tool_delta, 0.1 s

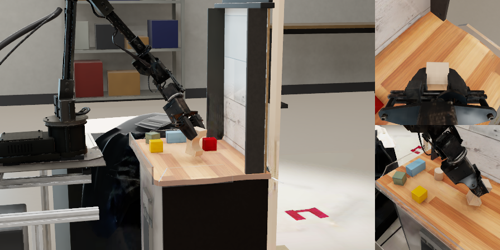R 18 288 1315, 49 76 -42, -59 -6 -80, 29. Camera 357, 0 20 98, 100 1 0

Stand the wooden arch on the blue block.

R509492485498485511471
